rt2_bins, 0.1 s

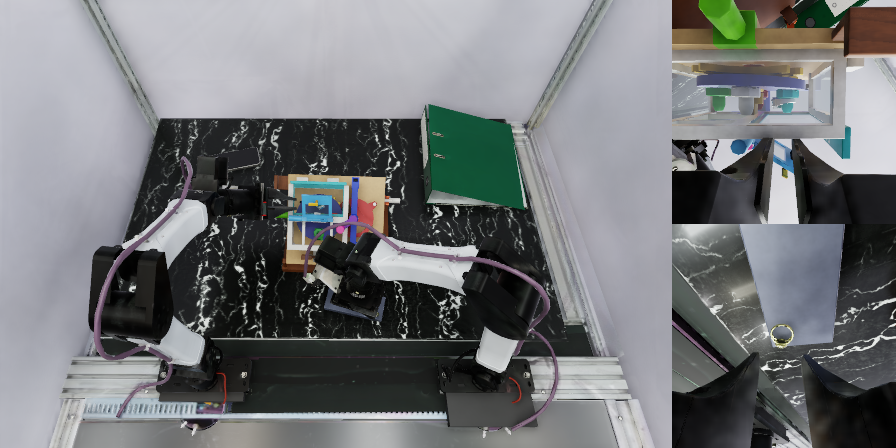R 144 -63 54, 1 3 -100, 94 -34 0, 35. L 345 125 181, 37 -73 -58, 82 -3 57, 16. Camera -178 10 968, 51 1 -86, 0 -100 -1

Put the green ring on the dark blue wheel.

0 128 128 127 128 128 127 156 128 128 128 128 128 128 208
